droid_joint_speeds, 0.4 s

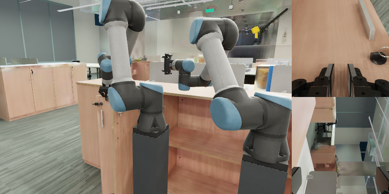R joints -141 -47 91 -224 -69 -90, 478 430 603, 49 87 0, 0 0 100, 85. L joints -124 -72 111 22 -263 18, 173 697 367, 37 34 -86, -60 80 6, 17. Camera -803 -215 678, 83 51 -22, 53 -85 0

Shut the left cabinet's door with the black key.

[0.00, 0.00, 0.00, 0.00, 0.00, 0.00, 0.00, 0.05, 0.05, 0.00, -0.27, 0.16, 0.24, 0.80]
